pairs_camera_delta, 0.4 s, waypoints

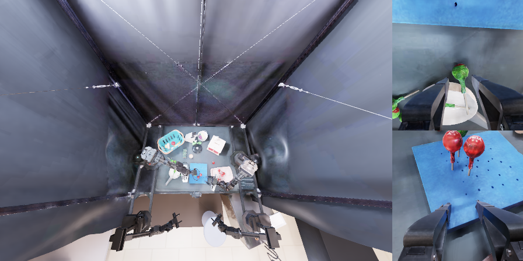R 100 488 1121, -84 -12 54, 37 -84 39, 31. L -127 437 1116, -15 45 88, 8 89 -44, 30. Camera 1246, 3 -44 -90

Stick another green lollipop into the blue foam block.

R: position x=+0 y=+8 z=-3 rotation rx=-0.8 ry=-0.1 rz=-1.0 grip=-1 | L: position x=-4 y=+9 z=+20 rotation rx=+0.3 ry=-0.3 rz=+1.0 grip=-1
